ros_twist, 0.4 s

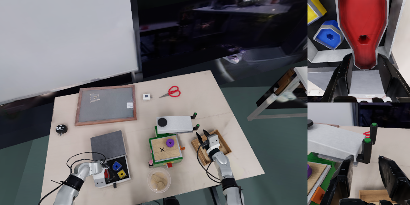R 408 -246 175, 89 40 -24, 40 -91 -2, 38. L 253 257 76, 24 4 -97, -20 98 -1, 34. Camera 73 -4 1067, 50 1 -87, 3 -100 1

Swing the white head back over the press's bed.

right_twist: {linear: {x: 0.001, y: -0.002, z: -0.002}, angular: {x: 0.00, y: 0.00, z: 0.00}}
right_gripper: {position: 0.037}
left_twist: {linear: {x: 0.000, y: 0.000, z: 0.000}, angular: {x: 0.00, y: 0.00, z: 0.00}}
left_gripper: {position: 0.018}
